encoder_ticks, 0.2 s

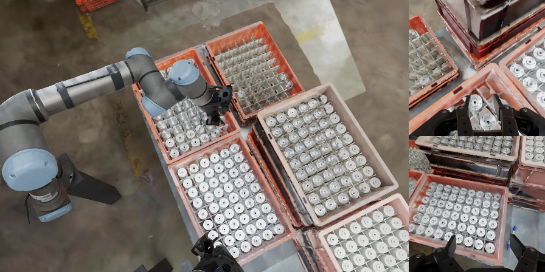R joints -71 -52 -111 -76 82 16, 375 -362 420, 52 2 -85, 0 -100 -2, 88. L joints -99 -110 -81 -60 73 38, 669 -8 262, 26 -33 -91, -76 -65 2, 41. Camera 370 -273 1265, 19 24 -95, 78 -63 0
1236,1453,784,1180,2976,2231,88,925,797,1123,1365,2880,2476,41

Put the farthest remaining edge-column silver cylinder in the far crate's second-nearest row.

1236,1453,784,1180,2976,2231,88,922,852,1026,1405,2831,2586,41
